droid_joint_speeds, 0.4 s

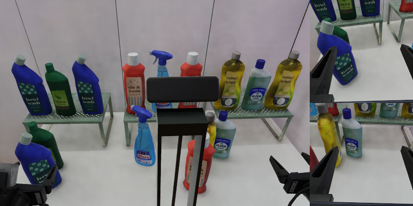R joints -1 16 -5 -5 3 -2, 139 -324 266, 100 4 -7, 4 -100 3, 85. L joints -2 14 -4 -8 -1 4, 141 323 264, 100 -4 -6, -5 -99 -9, 89. Camera -218 42 692, 83 -4 -56, -5 -100 0

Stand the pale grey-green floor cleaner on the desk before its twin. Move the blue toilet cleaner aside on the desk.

[0.14, 1.02, -0.57, -0.34, -0.16, 0.05, 0.37, 0.08, 0.90, -0.42, -0.33, -0.05, -0.13, 0.29]
